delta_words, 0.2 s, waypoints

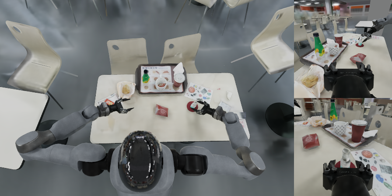R 382 1306 445, -63 54 55, 65 0 76, 71. L -106 1190 412, 82 44 38, 42 0 -91, 71. Camera 1363, 1 93 36, 100 -1 0

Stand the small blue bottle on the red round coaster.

R right 6 up 7 near 6 tipaway 0 open 1 L right 0 tipaway 0 open 1
